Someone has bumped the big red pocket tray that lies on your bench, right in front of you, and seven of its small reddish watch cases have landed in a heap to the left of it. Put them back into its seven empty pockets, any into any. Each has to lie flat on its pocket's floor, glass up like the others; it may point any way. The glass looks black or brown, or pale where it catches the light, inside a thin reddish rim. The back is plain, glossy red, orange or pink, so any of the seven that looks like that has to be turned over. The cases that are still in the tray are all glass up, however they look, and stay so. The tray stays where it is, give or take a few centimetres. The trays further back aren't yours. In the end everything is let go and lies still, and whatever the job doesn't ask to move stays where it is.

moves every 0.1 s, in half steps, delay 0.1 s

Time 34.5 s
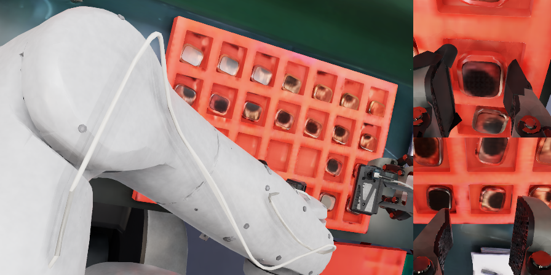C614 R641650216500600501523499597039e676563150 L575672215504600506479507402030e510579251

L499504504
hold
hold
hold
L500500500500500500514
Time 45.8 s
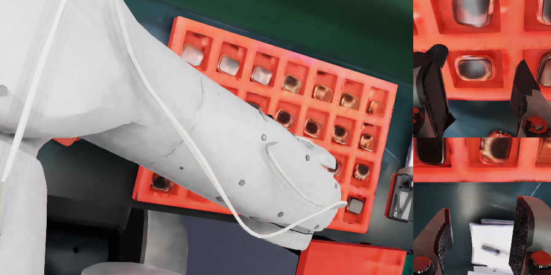C614 R658650212500600501523499597039e676546147 L563661232509599507467510406040e491566259

L392502512504508493500e381490503
L392504512504508493500e376492492
L389510504502508493500
L390512506504508493500
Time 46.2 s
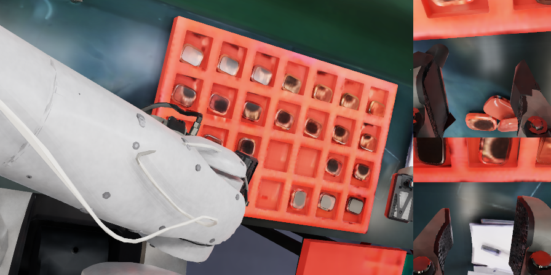C614 R658650212500600501523499597039e676546147 L545662234516598510462515409040e471562258

L397510509505508495500
L403510509503506495500
L424508510503504497500e412488455
L440506508504502499500e429496459
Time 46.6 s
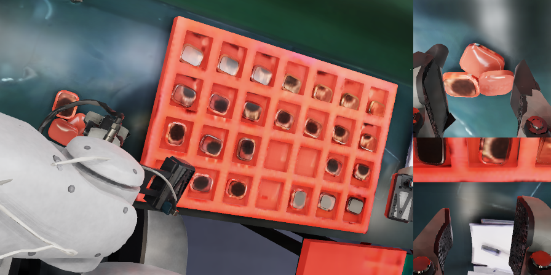C614 R658650212500600501523499597039e676546147 L526664236520597512457520412040e453557252

L465504501
L475504500499500498500
L490500501
L494500502
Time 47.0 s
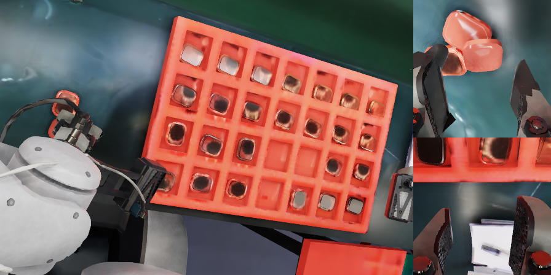C614 R658650212500600501523499597039e676546147 L521665236522597512456521412040e445557247

hold
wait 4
L499502504501498498495
L497506505501498496495
L495510503
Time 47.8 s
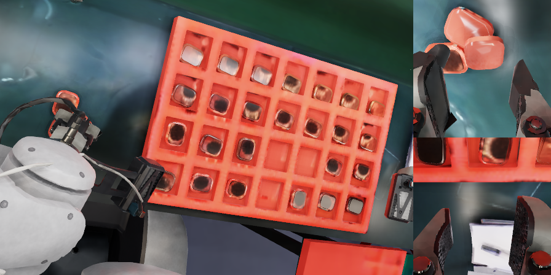C614 R658650212500600501523499597039e676546147 L521665236524596513457522412036e444557246

L494512502499500496500
L494512502501500496500
L492512502501498496500
L494512502
